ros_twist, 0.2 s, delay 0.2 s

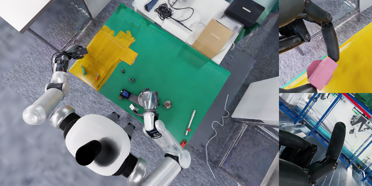R 412 -60 344, 76 0 -66, 45 73 52, 33, tips 77 129 63, 55 133 144, 33 96 74, 11 104 76, -12 113 68. L 392 582 72, 23 -31 -92, -91 -41 -8, 30, tips 47 -126 89, 4 -136 149, -10 -96 73, -31 -98 75, -50 -97 68. Camera 291 -68 1117, 11 7 -99, 59 -80 1

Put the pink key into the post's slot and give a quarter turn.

right_twist: {linear: {x: 0.000, y: 0.000, z: 0.000}, angular: {x: 0.00, y: 0.00, z: 0.00}}
right_gripper: {position: 0.033}
right_thumb: {thumb_x: 0.000, thumb_y: 0.000, thumb_z: 0.000}
right_index: {index_x: 0.000, index_y: 0.000, index_z: 0.000}
right_middle: {middle_x: 0.000, middle_y: 0.000, middle_z: 0.000}
right_ring: {ring_x: 0.000, ring_y: 0.000, ring_z: 0.000}
right_little: {little_x: 0.000, little_y: 0.000, little_z: 0.000}
left_twist: {linear: {x: -0.004, y: -0.001, z: 0.054}, angular: {x: 0.00, y: 0.00, z: 0.00}}
left_gripper: {position: 0.021}
left_thumb: {thumb_x: 0.000, thumb_y: 0.000, thumb_z: 0.000}
left_index: {index_x: 0.000, index_y: 0.000, index_z: 0.000}
left_middle: {middle_x: 0.000, middle_y: 0.000, middle_z: 0.000}
left_ring: {ring_x: 0.000, ring_y: 0.000, ring_z: 0.000}
left_little: {little_x: 0.000, little_y: 0.000, little_z: 0.000}
